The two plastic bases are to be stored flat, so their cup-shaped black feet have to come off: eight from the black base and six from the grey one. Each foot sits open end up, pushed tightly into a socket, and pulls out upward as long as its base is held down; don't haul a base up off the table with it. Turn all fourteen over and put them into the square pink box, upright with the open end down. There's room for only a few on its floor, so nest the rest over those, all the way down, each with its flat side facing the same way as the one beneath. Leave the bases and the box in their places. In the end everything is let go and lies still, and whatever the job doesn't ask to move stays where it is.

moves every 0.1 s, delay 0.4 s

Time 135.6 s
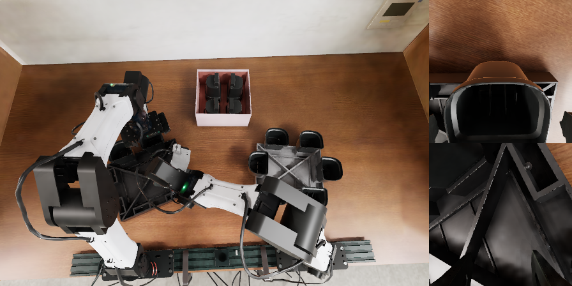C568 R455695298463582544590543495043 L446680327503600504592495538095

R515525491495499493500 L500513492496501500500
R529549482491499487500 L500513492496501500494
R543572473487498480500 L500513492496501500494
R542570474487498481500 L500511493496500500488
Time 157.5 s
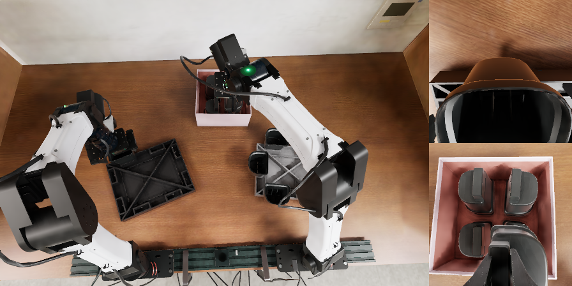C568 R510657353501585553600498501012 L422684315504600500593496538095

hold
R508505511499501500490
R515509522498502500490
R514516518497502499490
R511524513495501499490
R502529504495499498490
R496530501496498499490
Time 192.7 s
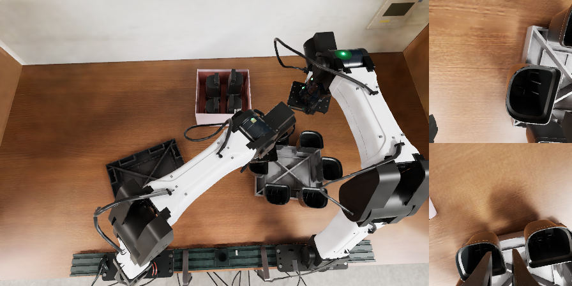C568 R562657330509599512595495468014 L523664307508598520600491502096

R498527486496501504500 L503518500499504502500
R497513498502499503500 L500514500499502502500
R498501502504499502500 L497513499498502503500
R498494504505499502500 L498510499499502503500
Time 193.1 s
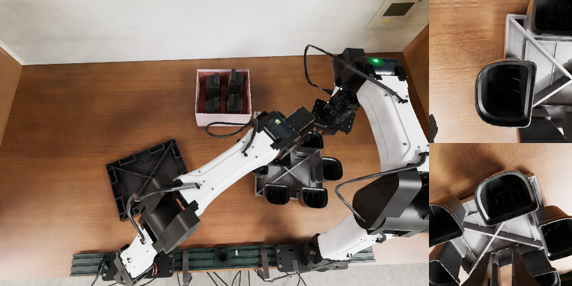C568 R570660312501599489590494456014 L531668306506598517600495492096

R498493505505499502500 L498509499499502502500
R499493505505499501500 L498509499499502502500
R499493505505499501500 L498508500
R499493503504499501500 L499505500
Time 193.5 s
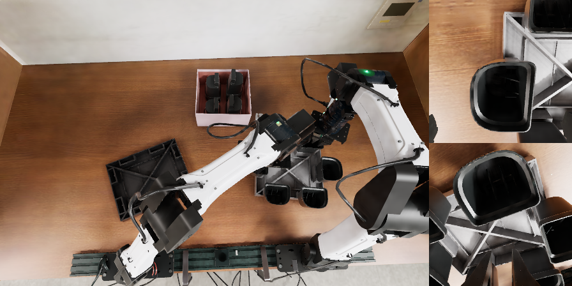C568 R570666309499599484590493456014 L531670306506598517599495491096

R499493502504499501500 L499505500
R500494501503499501500 L499505500
R500497500 L500504500
L500503501
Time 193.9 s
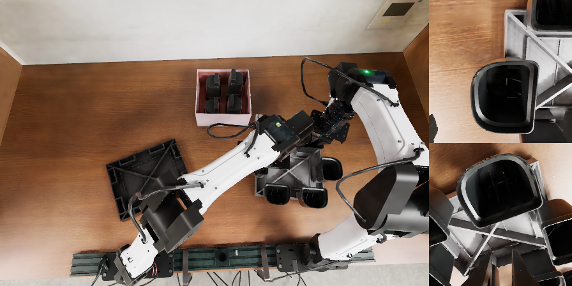C568 R569666310499599485590495456014 L531671305505598517599496490096

L500502501
hold
hold
hold
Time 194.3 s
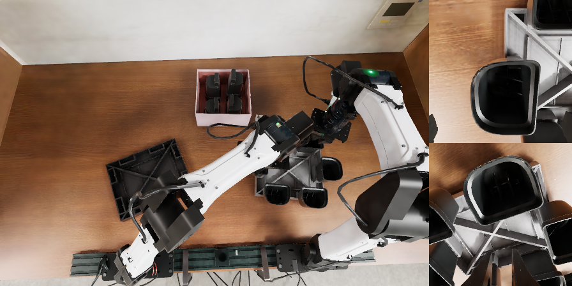C568 R569664310498599489590497456014 L531672305505599516599497489096

R503507498 L502508501
R506513496500501500500 L503517500500500501500
R505522496 L501527499
R503526497499501500500 L498532498
R500526498 L497526498
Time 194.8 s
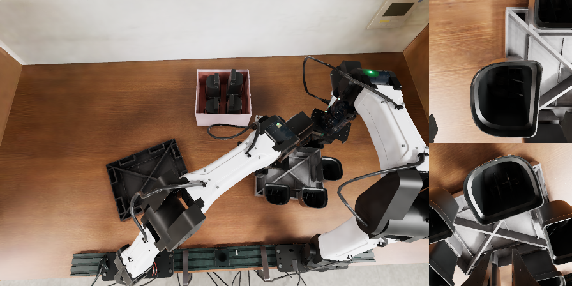C568 R569665310498599489590497456014 L531673305505599516599497489096

R500525498497500500500 L497519498
R500522498 L498508499
R500520498497500500500 L498501499
R500521495495500500500
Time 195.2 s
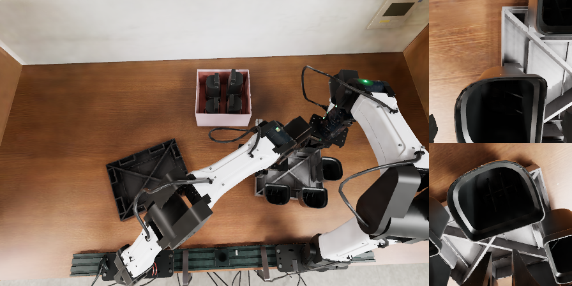C568 R571672309498599489590497456014 L532681306505599516599497489096

R500521493493500500500
R500522491491500500500
R500526488490500500500
R500530484488500500500 L499499499500500500494
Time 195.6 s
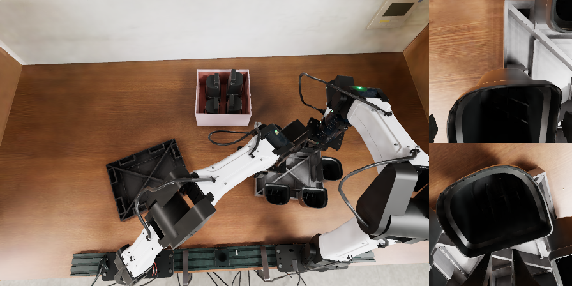C568 R570677309498599490589498455014 L532684306505599516599497489096

R500535481486500500500 L499499499500500500494
R500535481486500500500 L499499499500500500488
R500535481486500500500 L499499499500500500488
R500534482486500500500 L500499500501500500488
R500534482486500500500 L500499500501500500488
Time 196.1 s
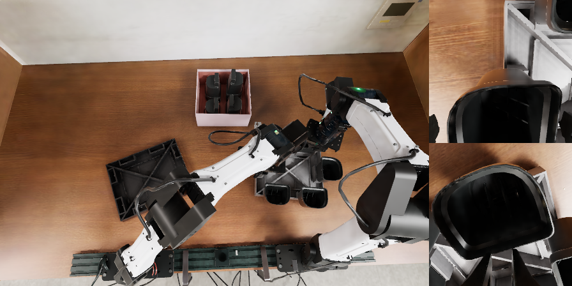C568 R570677309498599490589497455014 L532684306504599516599497489092

R500534482486500500500 L500498500501500499488
R500535481486500500500 L501497500500500499488
R500535481486500500500 L501496501501500499488
R500534481486500500500 L501496501501500499488
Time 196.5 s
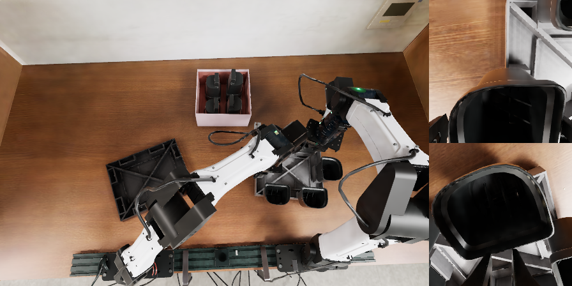C568 R570677309498599490589497455014 L531684306504599515599498489075

R500534482486500500500 L500496502500500499488
R500534482486500500500 L500496501500500499494
R499534482486500500500 L506477506504500495494
R499535481486500501500 L511459511507500491494
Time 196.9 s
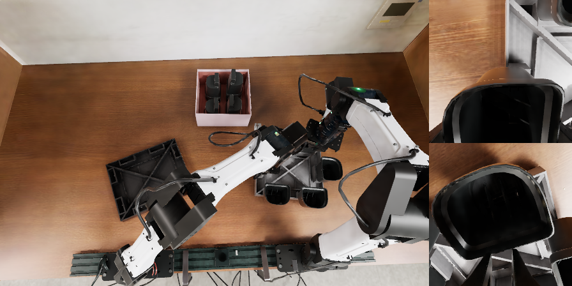C568 R570677309498599490589497455014 L531685305504599516599498488061

R499535481486500501500 L512450513509500490504
R500534481486500500500 L513442514510500488500
R500534482486500500500 L512431513510500489500
R500534482486500500500 L511424512510500489500
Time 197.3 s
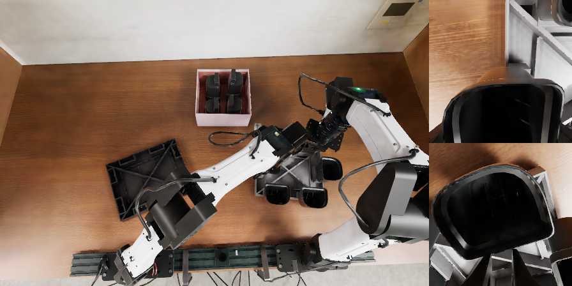C568 R570677309498599490589497455014 L531685305504599516599498488061

R500534482486500500500 L502425511504495488500
R500535481486500500500 L490440507495490490500
R500511495495500500500 L482462508489482481500
R500487509504500500500 L479474515487474470500
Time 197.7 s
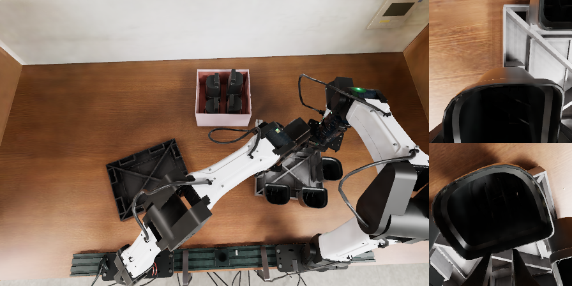C568 R570677309498599490589497455014 L532676306507598518599495488061

R498470508505502501500 L474479511485472464500
R495452508505504502500 L474477503483473461500
R478459516511513510500 L480476498483476459500
R461476523516522518500 L483477497483479459500
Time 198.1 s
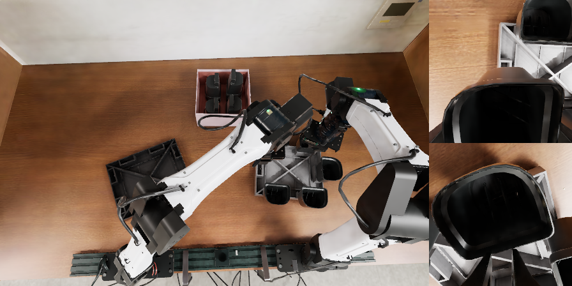C568 R570677309498599490589497455014 L529658309517597517599483498061

R449487521514528527509 L486477500483482459500
R441490512508529533509 L487477503484485459500
R440484509505528537511 L488474508485488459500
R440478508503526540507 L488472510486491459500
